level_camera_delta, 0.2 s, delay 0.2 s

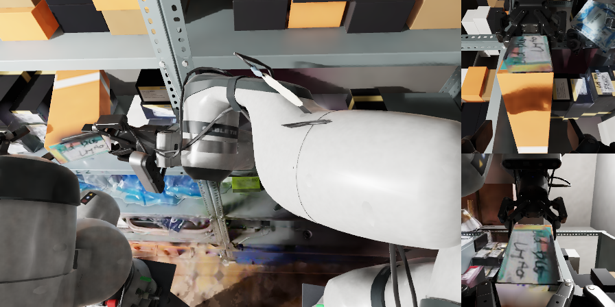R -322 452 381, -99 0 14, 0 -100 1, 62. L -440 456 378, 69 0 72, 0 100 0, 89. Camera 796, -4 81 59, 100 5 0

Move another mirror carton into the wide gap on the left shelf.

R461500512500504500460 L500500500500500500501
